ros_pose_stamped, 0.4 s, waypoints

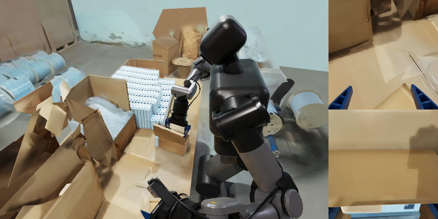R 238 -115 85, 6 29 -96, -97 24 1, 101. L 244 403 239, 75 -34 -57, -41 -91 1, 69. Camera 122 712 909, 18 -78 -60, -97 -22 0
right_pose: {position: {x: 0.2382, y: -0.1151, z: 0.0850}, orientation: {x: -0.609, y: 0.779, z: 0.095, w: 0.115}}
right_gripper: {position: 0.1005}
left_pose: {position: {x: 0.2443, y: 0.4029, z: 0.2391}, orientation: {x: 0.867, y: -0.182, z: 0.453, w: 0.099}}
left_gripper: {position: 0.0687}

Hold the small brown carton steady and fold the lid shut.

right_pose: {position: {x: 0.2434, y: -0.1220, z: 0.1094}, orientation: {x: -0.603, y: 0.783, z: 0.096, w: 0.122}}
right_gripper: {position: 0.1009}
left_pose: {position: {x: 0.2443, y: 0.4031, z: 0.2393}, orientation: {x: 0.867, y: -0.180, z: 0.453, w: 0.100}}
left_gripper: {position: 0.0000}
